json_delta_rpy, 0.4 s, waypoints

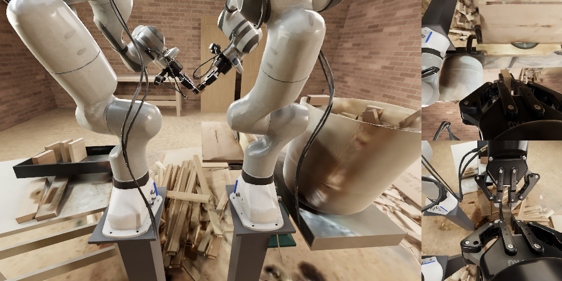R 368 -30 370, 0 70 -71, 100 0 0, 16. L 369 -3 350, 0 -72 -70, 100 -1 2, 16. Camera -531 2 533, 89 -8 -45, -8 -100 3

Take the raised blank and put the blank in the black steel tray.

{"right": {"position": {"x": 0.1, "y": -5.2, "z": 6.1}, "rotation": {"roll": 0.0, "pitch": 0.1, "yaw": -0.3}, "grip": 0.41}, "left": {"position": {"x": -0.2, "y": 6.0, "z": 1.7}, "grip": 0.01}}
